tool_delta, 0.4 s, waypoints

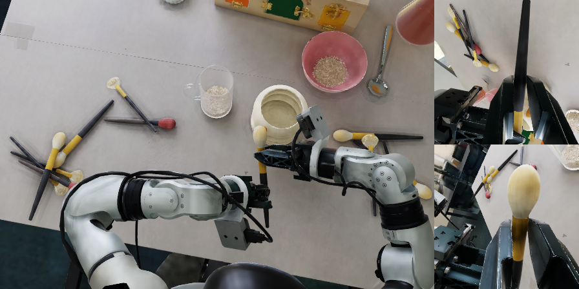R 80 765 183, -88 42 23, 48 77 41, 13. L 79 788 120, 59 79 17, -81 57 15, 12. Camera 908, 0 97 25, 100 0 0

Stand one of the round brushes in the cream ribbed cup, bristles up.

R498498501500500500487 L500500500500500500527
